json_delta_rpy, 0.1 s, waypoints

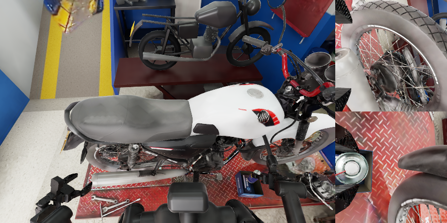R 291 -581 269, 50 -5 -87, -10 -100 0, 56. L 266 551 490, 72 -39 -57, -48 -88 1, 105. Camera -61 75 1482, 63 -3 -78, -6 -100 -1

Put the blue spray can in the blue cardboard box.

{"right": {"position": {"x": 3.0, "y": -35.7, "z": 0.0}, "rotation": {"roll": -0.2, "pitch": 0.1, "yaw": -0.3}, "grip": 0.15}}
